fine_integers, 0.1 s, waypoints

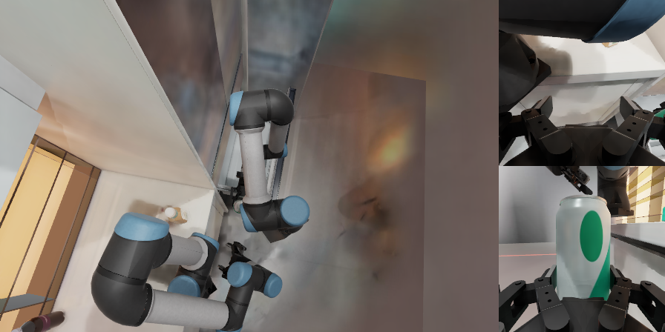R 175 -110 706, -70 71 4, 71 70 -4, 60. L 26 74 874, 64 33 -69, 56 -82 13, 85. Camera -15 -25 2083, 24 -17 -96, -58 -81 0
17544,-11039,70647,-6304,-14246,-5983,6048,2581,7398,87424,-26361,-9035,-11753,8466

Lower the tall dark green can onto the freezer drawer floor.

24878,-16255,59647,-7552,-16316,-4788,2066,9318,9969,92424,-22527,-18053,-5451,8500
